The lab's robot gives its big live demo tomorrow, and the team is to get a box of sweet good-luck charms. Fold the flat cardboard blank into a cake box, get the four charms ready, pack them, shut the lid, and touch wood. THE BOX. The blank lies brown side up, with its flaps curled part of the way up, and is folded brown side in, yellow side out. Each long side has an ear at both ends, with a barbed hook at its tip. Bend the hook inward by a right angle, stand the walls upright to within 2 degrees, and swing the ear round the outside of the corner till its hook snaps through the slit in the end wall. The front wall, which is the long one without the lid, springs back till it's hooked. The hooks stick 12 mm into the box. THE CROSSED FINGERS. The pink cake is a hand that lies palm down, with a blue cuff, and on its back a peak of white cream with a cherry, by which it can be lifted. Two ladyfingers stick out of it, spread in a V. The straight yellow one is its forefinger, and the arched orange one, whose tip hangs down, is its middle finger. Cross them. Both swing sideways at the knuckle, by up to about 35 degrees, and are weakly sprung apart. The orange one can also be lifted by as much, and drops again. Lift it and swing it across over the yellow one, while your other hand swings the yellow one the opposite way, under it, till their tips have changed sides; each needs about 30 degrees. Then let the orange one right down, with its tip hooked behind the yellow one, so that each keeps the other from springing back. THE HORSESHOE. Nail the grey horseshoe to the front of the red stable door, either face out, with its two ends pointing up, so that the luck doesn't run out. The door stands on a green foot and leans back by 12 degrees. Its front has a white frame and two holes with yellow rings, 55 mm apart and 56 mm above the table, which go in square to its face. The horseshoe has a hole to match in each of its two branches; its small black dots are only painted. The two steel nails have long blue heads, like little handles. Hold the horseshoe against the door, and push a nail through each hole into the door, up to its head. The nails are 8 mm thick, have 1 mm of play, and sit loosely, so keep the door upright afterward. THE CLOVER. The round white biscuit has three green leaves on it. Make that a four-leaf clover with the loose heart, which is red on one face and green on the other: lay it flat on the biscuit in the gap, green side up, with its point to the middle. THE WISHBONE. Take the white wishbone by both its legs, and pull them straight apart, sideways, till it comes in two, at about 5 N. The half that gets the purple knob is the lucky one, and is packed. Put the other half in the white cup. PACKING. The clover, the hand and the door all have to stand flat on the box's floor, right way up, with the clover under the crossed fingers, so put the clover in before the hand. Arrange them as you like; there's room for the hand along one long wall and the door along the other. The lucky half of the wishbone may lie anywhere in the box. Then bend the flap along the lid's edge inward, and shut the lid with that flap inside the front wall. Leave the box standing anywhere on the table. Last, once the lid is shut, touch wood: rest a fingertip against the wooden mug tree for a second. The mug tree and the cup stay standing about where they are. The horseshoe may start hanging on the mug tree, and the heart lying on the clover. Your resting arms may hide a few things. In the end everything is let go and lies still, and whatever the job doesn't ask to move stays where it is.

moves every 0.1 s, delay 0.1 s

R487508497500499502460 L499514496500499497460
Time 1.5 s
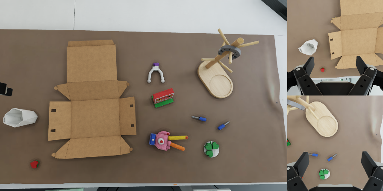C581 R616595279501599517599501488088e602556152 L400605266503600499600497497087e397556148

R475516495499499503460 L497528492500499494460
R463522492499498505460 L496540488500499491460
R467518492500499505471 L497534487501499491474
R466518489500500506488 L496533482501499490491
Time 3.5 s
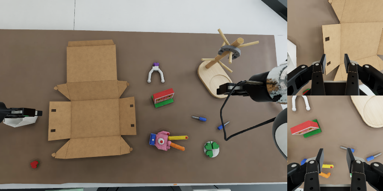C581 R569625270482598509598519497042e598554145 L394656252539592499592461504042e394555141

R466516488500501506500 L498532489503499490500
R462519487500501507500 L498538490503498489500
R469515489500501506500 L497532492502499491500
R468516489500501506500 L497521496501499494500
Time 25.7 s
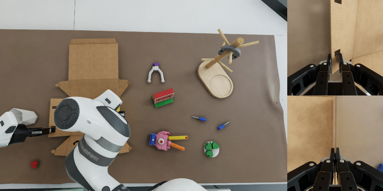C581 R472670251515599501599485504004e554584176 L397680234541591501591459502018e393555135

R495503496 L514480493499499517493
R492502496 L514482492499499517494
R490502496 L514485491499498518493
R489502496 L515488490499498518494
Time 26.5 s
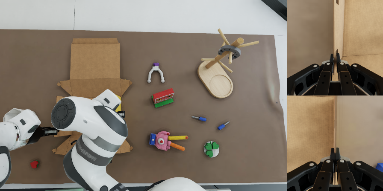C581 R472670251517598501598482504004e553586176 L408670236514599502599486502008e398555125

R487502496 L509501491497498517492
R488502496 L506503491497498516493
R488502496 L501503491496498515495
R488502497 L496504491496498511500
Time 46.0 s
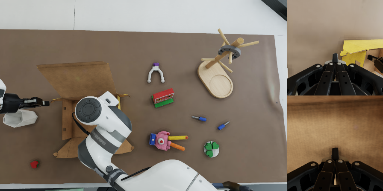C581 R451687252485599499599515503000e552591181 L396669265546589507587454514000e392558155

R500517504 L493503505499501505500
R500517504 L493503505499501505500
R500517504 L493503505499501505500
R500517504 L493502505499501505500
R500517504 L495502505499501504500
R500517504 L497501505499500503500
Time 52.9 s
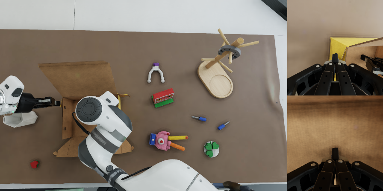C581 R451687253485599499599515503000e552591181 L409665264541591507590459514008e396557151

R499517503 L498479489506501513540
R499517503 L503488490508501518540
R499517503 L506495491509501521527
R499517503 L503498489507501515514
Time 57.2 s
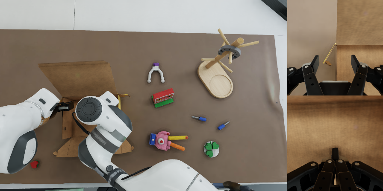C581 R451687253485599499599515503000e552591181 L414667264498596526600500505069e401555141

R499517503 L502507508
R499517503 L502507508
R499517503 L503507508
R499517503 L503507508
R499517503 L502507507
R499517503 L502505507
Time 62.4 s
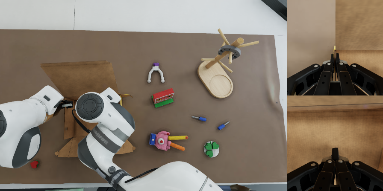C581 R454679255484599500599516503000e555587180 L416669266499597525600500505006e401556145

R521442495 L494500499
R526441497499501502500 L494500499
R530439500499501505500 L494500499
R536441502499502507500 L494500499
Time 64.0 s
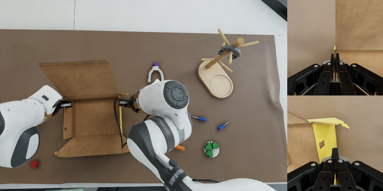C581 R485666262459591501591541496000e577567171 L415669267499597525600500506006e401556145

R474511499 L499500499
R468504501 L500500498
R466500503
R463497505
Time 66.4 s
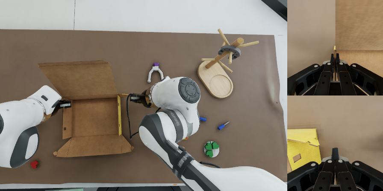C581 R494672268459591503591541496000e580568174 L414669267498597525600500505006e401556145

R495492513
R495493513
R494495511
R493496509
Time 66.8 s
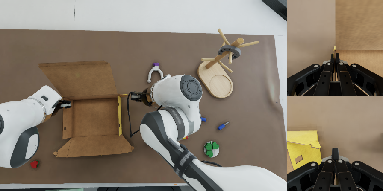C581 R495671270459591503591541496000e580568174 L414669267498597525600500505006e401556145

R493497508
R493497507
R493496507
R494496508
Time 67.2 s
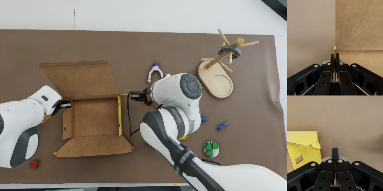C581 R495671270459591502591541496000e580568175 L414669266499597525600500505006e401556145

R495496508
R495495507
R495495507
R495495506
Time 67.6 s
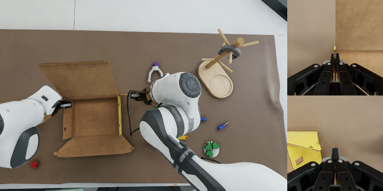C581 R495672270459591502591541496000e580569175 L414669266499597525600500505006e401556145

R495495506
R495495506
R495495506
R495495506
R496496506
R497498505
R499500503
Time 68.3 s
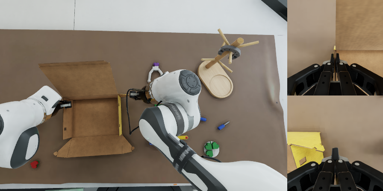C581 R494670271458591501591542496000e580569176 L414669266499597525600500505006e401556145

hold
hold
hold
hold
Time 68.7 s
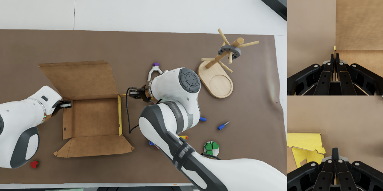C581 R493671272458591501591542496000e579570177 L414669266499597525600500505006e401556145

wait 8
R496499500
R491499501
R491499501
R489499502
R489501503
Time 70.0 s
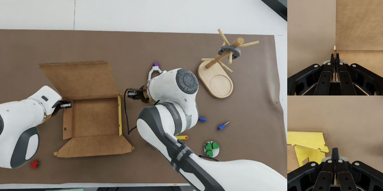C581 R492670271458591501591542498000e579570176 L414669266499597525600500505006e401556145

R489502504
R488503505
R487503506
R486504506
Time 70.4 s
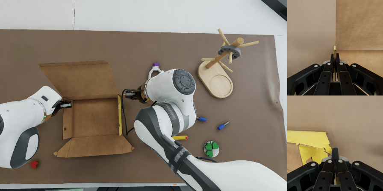C581 R489669271458591501591542499000e578570177 L414669266499597525600500505006e401556145

R489504506499503501500
R492504505499503501500
R494503505499503500500
R495502505499503500500
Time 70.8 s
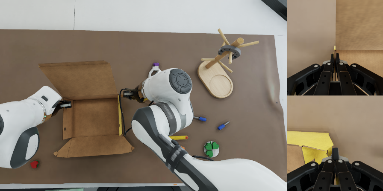C581 R488670272458591501591542499000e577571178 L414669266499597525600500505006e401556145

R495502504499503500500
R495502504499503500500
R495502504499503500500
R495502504499503500500
R495502504499503500500
R495502503
R496502502
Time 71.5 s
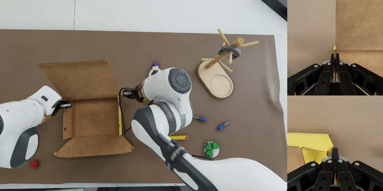C581 R487670272458591502591542498000e577572178 L414669266499597525600500505006e401556144

R496501501
R497501500
R497500500
R509500500
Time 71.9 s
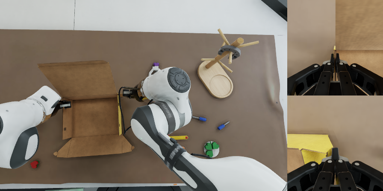C581 R487670273458591502591542497000e577572179 L414669266499597525600500506006e401556144

R521500500
R522500511
R522500521
R507498522
R492497522500497502500
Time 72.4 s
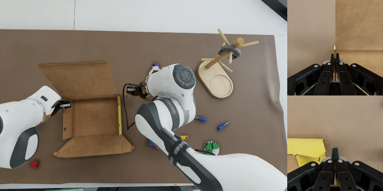C581 R492670277459591503591541494000e577573179 L414669266499597525600500506006e401556144

R479497512500497502500
R474498503500497501500
R479499490
R487498481
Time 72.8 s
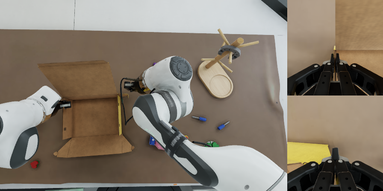C581 R487670280458591502591542496000e576576182 L414669266499597525600500506006e401556144

R495498476
R500497473
R501497470
R500496467
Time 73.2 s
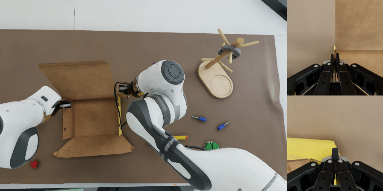C581 R483670276458591500591542497000e574576182 L414669266499597525600500505006e401556144

R495495467
R491495468
R494496474
R499496481
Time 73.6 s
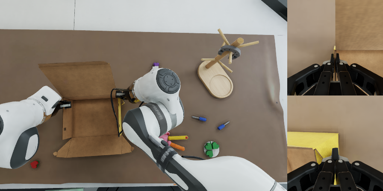C581 R479670270458591500591542497000e574574179 L414669266499597525600500505006e401556144

R507485486
R511472489
R512467489502501499540
R513466489502501498540
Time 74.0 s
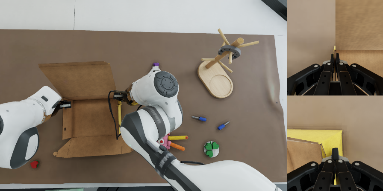C581 R478667269458591501591542497001e574573177 L414669266499597525600500505006e401556144

R510475489505500492540
R506484490508499487540
R499493491510499483540
R494497492511499481530
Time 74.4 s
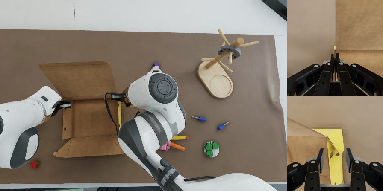C581 R479660268466594507594534500046e574570174 L414669266499597525600500505006e401556144

R495498494507499487517
R495499497507499488500
R497501502507499489500
R497502504506500489500
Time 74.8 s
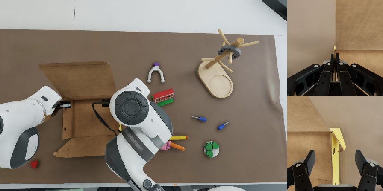C581 R477660266481597516598518504070e570570171 L414669266499597525600500505006e401556144

R494503503506500488500
R492502502507499488500
R492502502507499488500
R494501501505499492500
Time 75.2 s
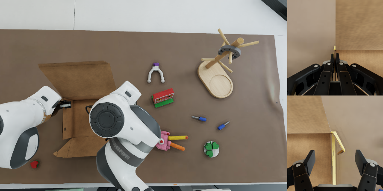C581 R476660266494597523600505505070e565572171 L414669266499597525600500505006e401556144

R497501502502500496500
R500500503
R503499503
R503499502
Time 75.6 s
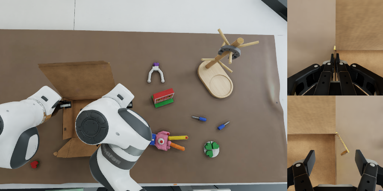C581 R474661266498597526600500505070e563574171 L414669266499597525600500505006e401556144

R502499500
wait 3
R501507501
R500513503
R500513503
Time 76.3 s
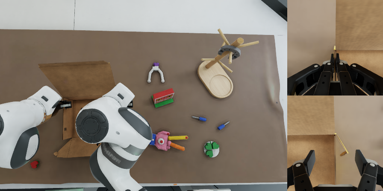C581 R474661267499597526600500505070e562574171 L415669266499597525600500505006e401556144

R500515505
R499515506
R498513507
R498510506
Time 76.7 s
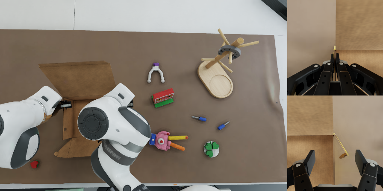C581 R475665267500597525600498505070e561575172 L415669266499597525600500505006e401556144

R497509506
R498508506
R498509506
R498510507
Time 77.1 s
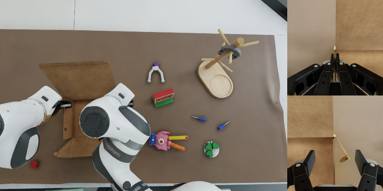C581 R475668267500597525600498505070e561576173 L415669266499597525600500505006e401556144

R498509506
R498506505
R498503504
R498501504
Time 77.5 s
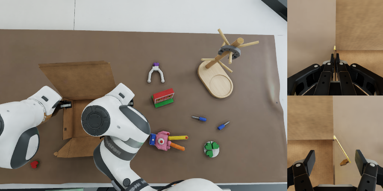C581 R475670268501597525600498505070e560577174 L415669266499597525600500505006e401556144

R498500504
R499501503
R499501502
R499501502
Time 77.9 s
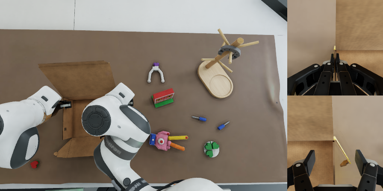C581 R474670269500597525600499505070e560577174 L414669266499597525600500506006e401556144

R500502501
hold
hold
hold
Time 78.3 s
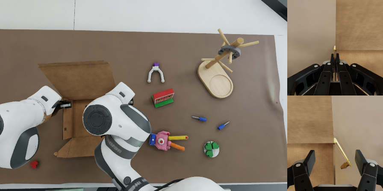C581 R474670270499597526600500505070e560577174 L414669266499597525600500506006e401556144

R500501498
R500500498
R500500498
R501500498
R501500498
hold
R501500498
R501500498
R501500498
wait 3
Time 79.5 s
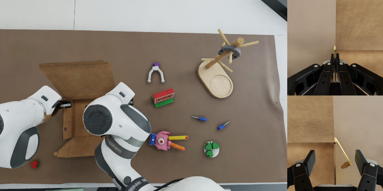C581 R474670269499597526600500505070e560577174 L414669266499597525600500506006e401556145

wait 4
R501499499500499500460
R501499499500499500460
R501499499500499500460
R501499499500499500460
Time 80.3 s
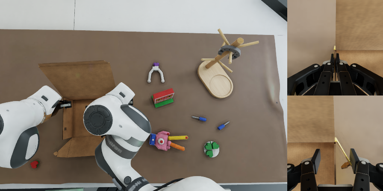C581 R474671269499597526600500505045e561577174 L414669266499597525600500505006e401556145

R500498499500499500463
R499498499500499500471
R499498499500499500483
R501499499500500500494
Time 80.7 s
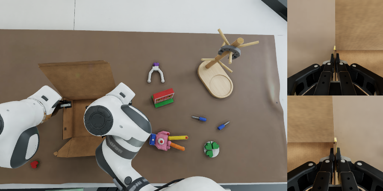C581 R474671269498597526600500506006e561577174 L414669266499597525600500505006e401556145

R501499499500500500494
R501499499500500500494
hold
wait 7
R500499500500500499522
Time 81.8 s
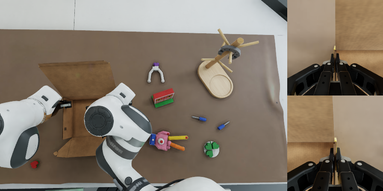C581 R474671269498596526600500506006e561577174 L414669266499597525600500505006e401556145

R500499500500500499522
R500499500500500499522
R500500500499500499511
hold
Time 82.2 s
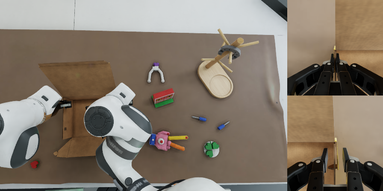C581 R474670269498596526600501506028e561577174 L414669266499597525600500505006e401556145

R500502500
R500502500
R500502500
R500502500
R500502500
hold
R498501501
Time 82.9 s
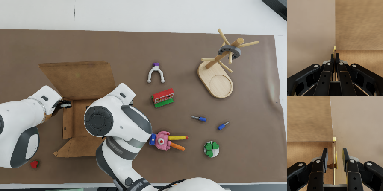C581 R475670269499597526600500505028e561577174 L414669266499597525600500505006e401556145

R498501501
R497488498
R497476495
R497467491500498500500
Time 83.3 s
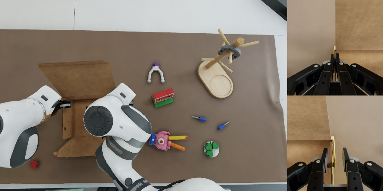C581 R475669269499597526600499505028e561576173 L414669266499597525600500505006e401556145

R496463487501496499500
R495465482501491497500
R493468479502486495500
R493475479502483494500
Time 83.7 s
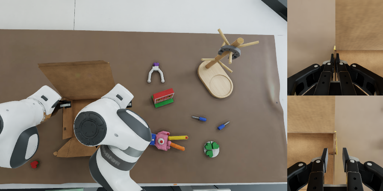C581 R474659265500596527600498509028e563573170 L414669266499597525600500505006e401556145

R494480481503482493500
R496486482503482493500
R497491482503483493500
R499495479503482493514
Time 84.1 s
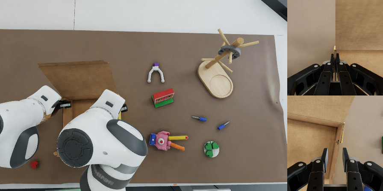C581 R471652259501596529596492525028e563571167 L414669266499597525600500505006e401556145

R500498476504481492514
R502501472504479491513
R502503469504478491500
R502506466504476491500
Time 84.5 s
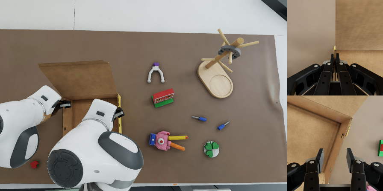C581 R469652253503595531590484541042e564569164 L414669266499597525600500505006e401556145

R502509464505475491500
R503512464505474491500
R503514463505474491500
R503514465505475492500
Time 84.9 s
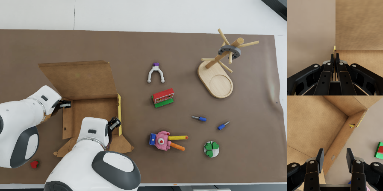C581 R469654242505593535576473560042e566566159 L414669266499597525600500505006e401556145

R503514467505476493500
R503513468504477493500
R504513469504478493500
R503512469504478493500
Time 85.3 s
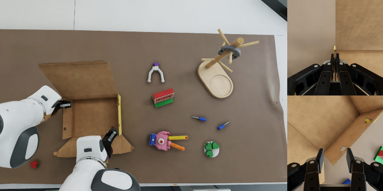C581 R469659233505592539558465574042e568564155 L414669266499597525600500505006e401556145

R502512469504477493500
R502512469504477493500
R502512469504477493500
R502512469504477493500
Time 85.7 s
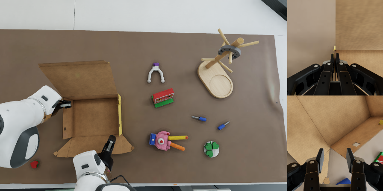C581 R468663224504590543539459582042e569562152 L414669266499597525600500505006e401556145

R502512468504477494500
R502512470504478494500
R503510473503481495500
R503508478503483495500
